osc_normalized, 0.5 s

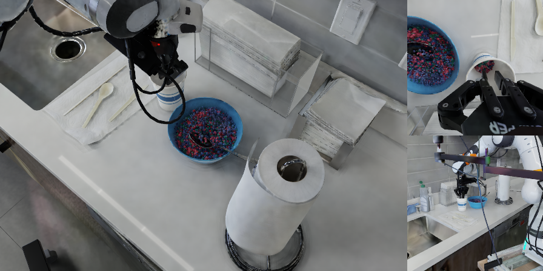R 650 154 101, 0 0 -100, -25 97 0, 23. Camera 417 -410 825, 27 44 -85, 86 -51 1

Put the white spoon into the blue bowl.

[0.004, 0.003, -0.003, 0.000, 0.000, 0.000, 0.49]
